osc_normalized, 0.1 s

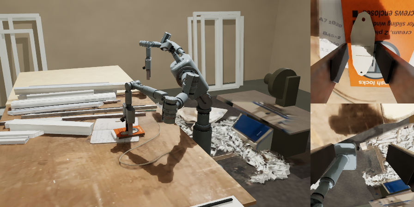R 446 -371 174, 0 0 -100, 1 -100 0, 87. L 518 514 39, 1 0 -100, 39 -92 0, 48. Base. Head 24 58. Camera 281 2141 830, 4 -94 -34, -100 -4 0

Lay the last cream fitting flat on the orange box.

[0.000, 0.000, 0.000, 0.000, 0.000, 0.000, -0.99, -0.004, 0.005, 0.014, 0.000, 0.000, 0.000, -0.08, 0.000, 0.000, 0.000, 0.000, 0.000]
